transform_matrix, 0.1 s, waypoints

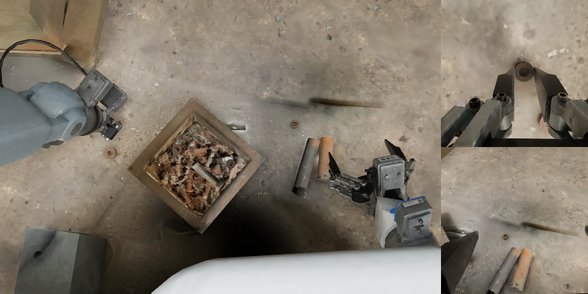R 311 -213 231, 81 13 -57, 16 -99 1, 101. L 435 248 18, 18 -17 -97, -68 -73 0, 19. Camera 106 40 1189, 22 -1 -98, -6 -100 0
right matrix: 0.560 0.162 0.813 0.311 0.104 -0.987 0.125 -0.213 0.822 0.014 -0.569 0.231; gripper: 0.101
left matrix: 0.709 -0.683 0.178 0.435 -0.661 -0.731 -0.172 0.248 0.247 0.005 -0.969 0.018; gripper: 0.019

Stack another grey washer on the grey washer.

left matrix: 0.710 -0.682 0.176 0.435 -0.661 -0.732 -0.167 0.249 0.242 0.002 -0.970 0.016; gripper: 0.016
